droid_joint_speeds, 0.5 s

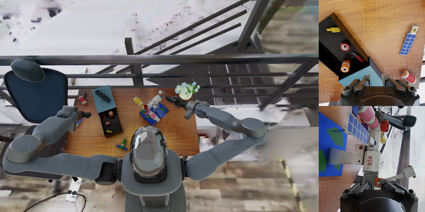R joints 41 27 -101 104 -14 11 15, 549 -101 197, 56 76 -33, 16 30 94, 18. L joints 66 34 -5 -111 69 -21 -3, 447 459 167, 49 -5 -87, 19 98 5, 27. Camera -157 -35 1370, 48 -1 -88, -2 -100 0

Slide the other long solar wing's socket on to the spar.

[0.00, 0.00, 0.00, 0.00, 0.00, 0.00, 0.00, 0.82, 0.29, 0.03, -0.10, 0.46, 0.33, -0.18, -0.57, 0.72]
